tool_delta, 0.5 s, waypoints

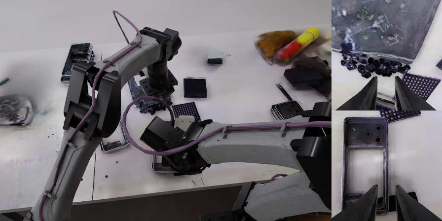R 46 654 336, 2 87 49, 100 0 -4, 23. L -16 661 534, 4 100 5, 88 -6 47, 22. Camera 706, 0 81 59, 100 0 0

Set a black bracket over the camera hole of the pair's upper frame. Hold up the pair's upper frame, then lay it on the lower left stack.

R501500499500501500498 L495494505504498501499
